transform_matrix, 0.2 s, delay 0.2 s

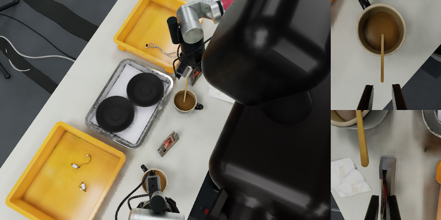R 248 -285 71, -25 4 -97, 95 -16 -25, 14. L 141 265 132, 5 -8 -100, -83 -56 0, 26. Camera 143 203 959, 14 -28 -95, -89 -45 0
right matrix: 0.167 0.954 -0.250 0.248 0.986 -0.162 0.041 -0.285 -0.001 -0.253 -0.967 0.071; gripper: 0.014
left matrix: 0.561 -0.826 0.048 0.141 -0.823 -0.563 -0.078 0.265 0.092 0.004 -0.996 0.132; gripper: 0.026

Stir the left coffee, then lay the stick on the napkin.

right matrix: 0.166 0.954 -0.251 0.247 0.986 -0.160 0.043 -0.285 0.001 -0.254 -0.967 0.071
left matrix: 0.561 -0.826 0.047 0.141 -0.823 -0.563 -0.078 0.264 0.092 0.005 -0.996 0.121; gripper: 0.016
